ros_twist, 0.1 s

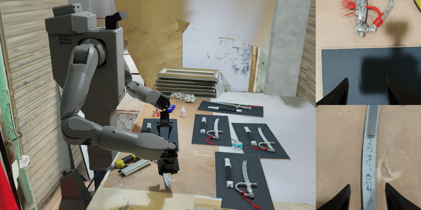R 442 -403 54, -12 50 -86, 98 22 0, 45. L 399 -39 77, 2 -45 -89, -100 -7 1, 50. Camera 540 -1752 914, -10 93 -34, 99 11 0

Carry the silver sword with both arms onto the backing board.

right_twist: {linear: {x: -0.015, y: 0.013, z: -0.011}, angular: {x: 0.01, y: 0.05, z: 0.04}}
right_gripper: {position: 0.045}
left_twist: {linear: {x: 0.021, y: -0.172, z: -0.042}, angular: {x: -0.08, y: -0.04, z: 0.03}}
left_gripper: {position: 0.050}
